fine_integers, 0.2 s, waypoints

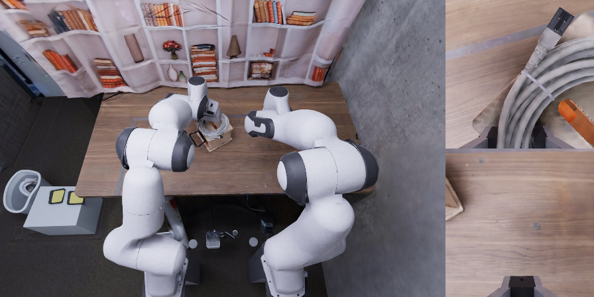R 516 -213 191, 0 0 -100, 1 -100 0, 0. L 643 98 128, -1 0 -100, -26 -97 0, 22. Camera -115 7 1162, 50 -1 -87, -3 -100 0
51605,-21322,19141,-31406,-90,56,0,64273,9782,12793,-31145,4112,143,2217

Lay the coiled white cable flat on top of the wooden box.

51630,-21315,19140,-31395,-76,46,0,64271,9788,12770,-31149,4106,132,1263
